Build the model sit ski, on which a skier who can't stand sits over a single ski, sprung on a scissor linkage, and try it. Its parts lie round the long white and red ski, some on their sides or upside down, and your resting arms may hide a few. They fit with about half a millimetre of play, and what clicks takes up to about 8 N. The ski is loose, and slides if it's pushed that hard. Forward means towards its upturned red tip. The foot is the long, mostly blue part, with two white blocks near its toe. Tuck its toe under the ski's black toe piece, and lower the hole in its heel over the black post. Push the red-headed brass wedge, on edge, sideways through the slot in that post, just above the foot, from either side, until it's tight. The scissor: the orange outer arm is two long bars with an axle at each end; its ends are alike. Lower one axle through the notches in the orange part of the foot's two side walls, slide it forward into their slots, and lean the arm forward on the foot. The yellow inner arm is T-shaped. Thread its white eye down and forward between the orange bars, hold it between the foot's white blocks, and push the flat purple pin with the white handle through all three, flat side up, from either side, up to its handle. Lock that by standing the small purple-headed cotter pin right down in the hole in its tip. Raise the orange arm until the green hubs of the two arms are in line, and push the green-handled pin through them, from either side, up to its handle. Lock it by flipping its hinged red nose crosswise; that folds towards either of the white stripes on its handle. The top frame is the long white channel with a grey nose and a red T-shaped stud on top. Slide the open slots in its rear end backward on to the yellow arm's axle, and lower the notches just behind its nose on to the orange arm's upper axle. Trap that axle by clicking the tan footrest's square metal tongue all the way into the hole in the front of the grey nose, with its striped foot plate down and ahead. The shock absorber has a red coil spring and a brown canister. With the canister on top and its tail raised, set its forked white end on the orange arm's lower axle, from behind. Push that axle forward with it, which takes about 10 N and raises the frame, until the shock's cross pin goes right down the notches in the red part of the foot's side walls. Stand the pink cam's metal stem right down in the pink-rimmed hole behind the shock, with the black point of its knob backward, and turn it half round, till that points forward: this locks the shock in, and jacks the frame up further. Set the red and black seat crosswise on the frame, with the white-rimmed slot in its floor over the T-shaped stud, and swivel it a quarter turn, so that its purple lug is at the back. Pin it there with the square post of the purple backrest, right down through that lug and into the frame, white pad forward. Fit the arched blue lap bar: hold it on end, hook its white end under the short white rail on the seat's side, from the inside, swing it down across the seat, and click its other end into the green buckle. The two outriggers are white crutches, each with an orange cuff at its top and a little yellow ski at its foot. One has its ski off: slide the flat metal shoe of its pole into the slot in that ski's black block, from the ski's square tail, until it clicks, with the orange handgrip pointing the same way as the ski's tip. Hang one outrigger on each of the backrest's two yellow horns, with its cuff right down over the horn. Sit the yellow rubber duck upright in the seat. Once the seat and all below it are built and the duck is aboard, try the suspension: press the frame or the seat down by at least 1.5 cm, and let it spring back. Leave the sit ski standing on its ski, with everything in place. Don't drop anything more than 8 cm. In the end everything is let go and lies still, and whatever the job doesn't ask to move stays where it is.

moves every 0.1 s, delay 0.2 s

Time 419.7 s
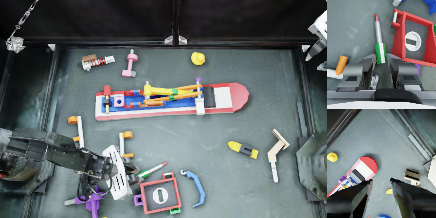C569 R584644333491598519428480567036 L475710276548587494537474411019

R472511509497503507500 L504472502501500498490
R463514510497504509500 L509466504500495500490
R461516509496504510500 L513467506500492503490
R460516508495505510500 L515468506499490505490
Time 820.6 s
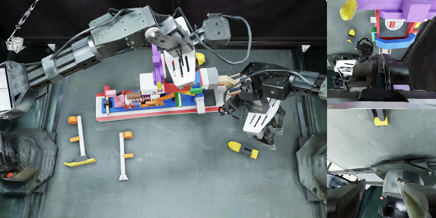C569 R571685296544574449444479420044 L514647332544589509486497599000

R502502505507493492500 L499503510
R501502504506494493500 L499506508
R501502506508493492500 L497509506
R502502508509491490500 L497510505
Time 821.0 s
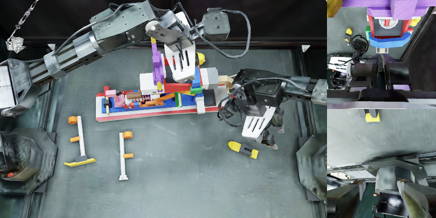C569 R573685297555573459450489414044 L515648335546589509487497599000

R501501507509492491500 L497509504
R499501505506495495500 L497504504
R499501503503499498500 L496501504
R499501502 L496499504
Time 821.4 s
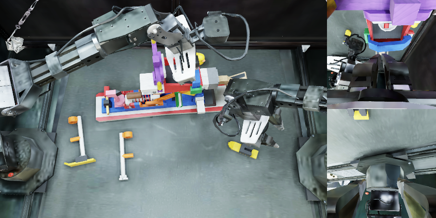C569 R573685299565570471459500409044 L515651335545589508487497599000

R499501502 L496499504
R499501502 L496498504
R499501501 L496499503
R498501502 L496499503
R499501501 L497498503
R499501501 L496498504
R499501501 L497498503
R499501502 L497499503
R499501502 L496498504
L496498504
R499502502 L497498504
R499502501 L496498503
L496498504
L496498503
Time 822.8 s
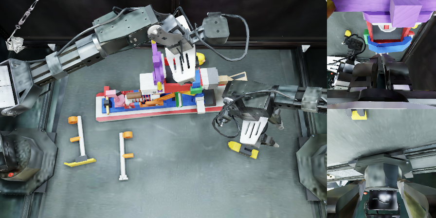C569 R573685300565570471459501409044 L515652335545589508487497599000

L496498504
L496498504
L497498503
L497497503
L496497504
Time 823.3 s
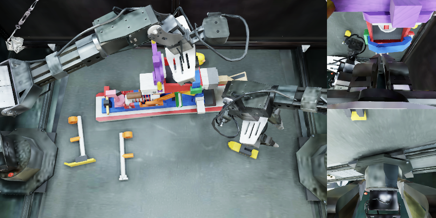C569 R573686300565570471458501409044 L515652335545589508487497599000

L497497503
L497498504
L496498504
L497498503
L496499504
L496501505
L496501505
L495501506
L495502506
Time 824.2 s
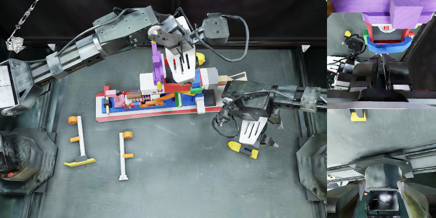C569 R573686300565570471458502409044 L515653335545589508487497599000

L495503504
L496502504
L496501504
L496500503
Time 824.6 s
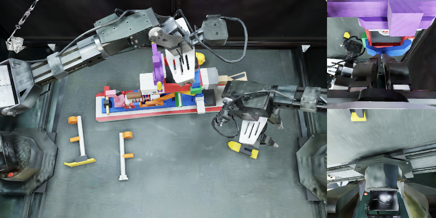C569 R573686300565570471458502409044 L515655336544589508487498599000

L495502504
L495504503
L495505503
L495505503
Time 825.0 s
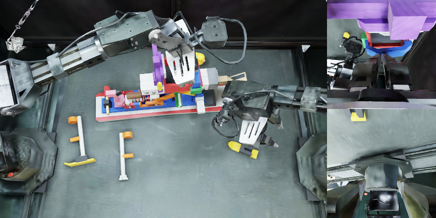C569 R573686300565570471458502409044 L515656336545589508487498599000

L495506503
L495507503
L495507504
L494507503
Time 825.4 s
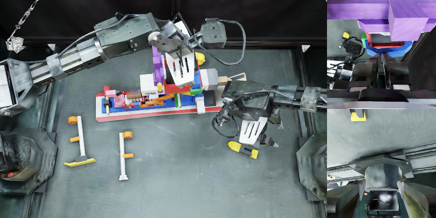C569 R573686300565570471458502409044 L515657336546588509487497599000

L494506503
L494504504
L495504503
L494503503
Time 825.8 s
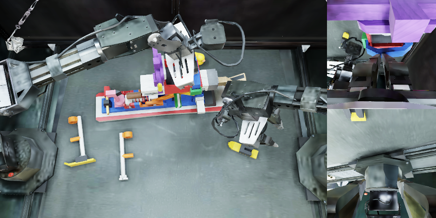C569 R573686300565570471458502409044 L515658336547588509487497599000

L494504503
L494504504
L495504503
L495504503
L495504503
L495504503
L495504503
L495504503
L496503503
L497500504
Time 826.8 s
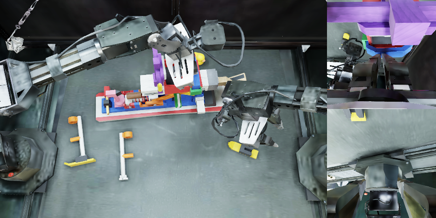C569 R573686300565570471458502409044 L515659335546588508487498599000

L497500504
L497500504
L498500503
L497501503
L498500503
L498500503
L498500504
L498500503
L498501503
L498497503
L498494504
L498490504
L500487503
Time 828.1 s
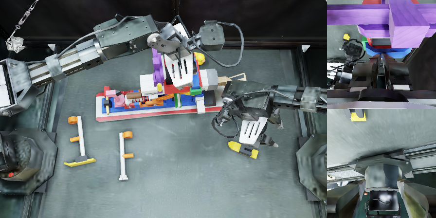C569 R573686300565570471458502409044 L514659335545589508487498599000

L502485502
L503484502
L504485501
L505487500
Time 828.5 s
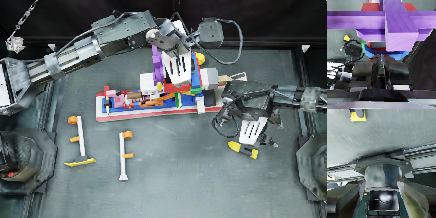C569 R573686300565570471458502409044 L512656336543590508487498599000

L505481496501500497500
L505476494501500497500
L504473482501499497500
L503473469
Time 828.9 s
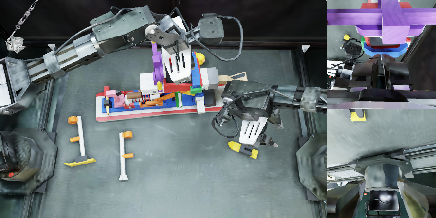C569 R573686300565570471458502409044 L512653337543590508486497599000

L502478456500501497500
L499479450501502496500
L495487450501502496500
L496489464501501497500
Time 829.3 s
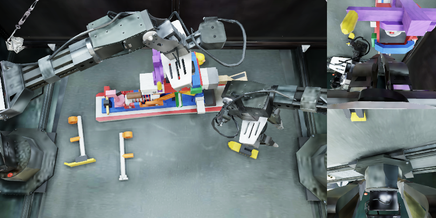C569 R573686300565570471458502409044 L511650327543590508485498599000

L490491467501502497500
L482495467500503498500
L478495462501504498500
L485494470501504498500
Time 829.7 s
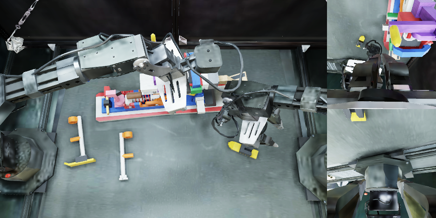C569 R573686300565570471458502409044 L507650316543590508486497599000

L480497476501505499500
L472502483501506500500
L465503484501508501500
L476501486500506500500
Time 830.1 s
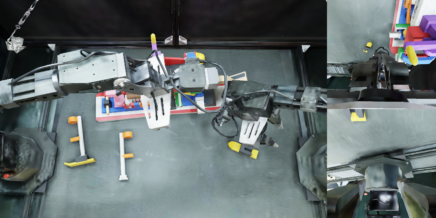C569 R573686300565570471458502409044 L498652309541591507491496600000

L476506489500509502528
L473513491501513503528
L470516494501514504519
L471517497500515505500
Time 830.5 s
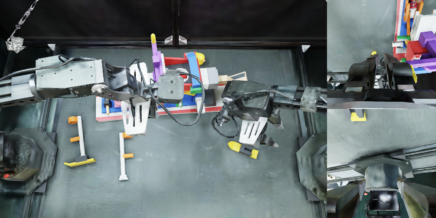C569 R573686300565570471458502409044 L487656305538592503504495600024

L470520497500517506500
L480515497500512504500
L480516497499513504500
L477519496498517505500
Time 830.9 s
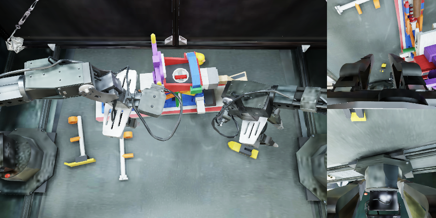C569 R573686300565570471458502409044 L477662306531595498523495597027

L474521495497520505500
L475521495496520504500
L476520494495520503500
L476520493494520503500
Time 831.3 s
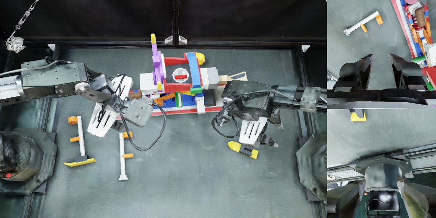C569 R573686300565570471458502409044 L467670305523597489546499589027

L477519491494520502500
L478518490493521501500
L479517489492521500500
L479516488491520499500
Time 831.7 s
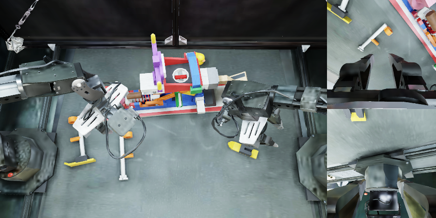C569 R573686300565570471458502409044 L458677303515596478568506573027

L481515487491519498500
L483514487491519497500
L486514486490519496500
L487514486489518495500
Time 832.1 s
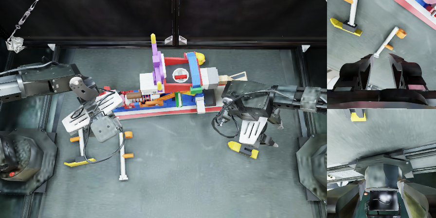C569 R573686300565570471458502409044 L451683300510593465585510551027

L491515485489517494500
L495516484488517493500
L508520486489516493500
L518522489490513494500
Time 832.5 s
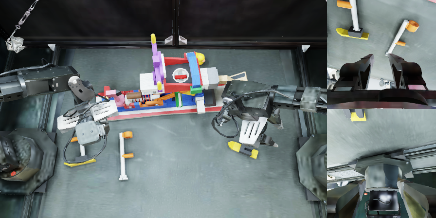C569 R573686300565570471458502409044 L447687296508588453596506528027

L521522491491510495500
L518513494494506496500
L517509496496504497500
L517508496497503498500
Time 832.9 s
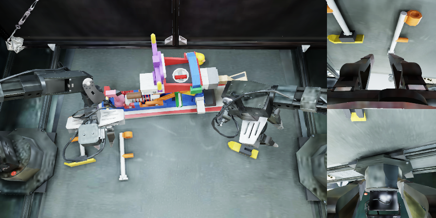C569 R573686300565570471458502409044 L451694294507582444599502515027

L518507496498503498500
L516506496499503498500
L514505495499502498500
L512505496498502498500
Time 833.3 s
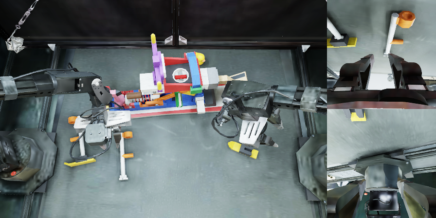C569 R573686300565570471458502409044 L455697294507581442599501513027

L512504496498502499500
L512504496
L512505495499502499500
L510503495
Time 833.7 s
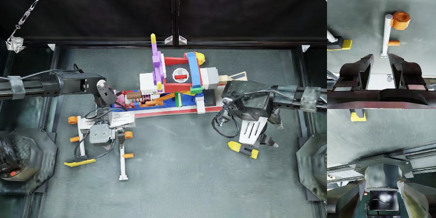C569 R573686300565570471458502409044 L457699294507581441599500512027

L507501496
L506499496
L506499496
L506499496
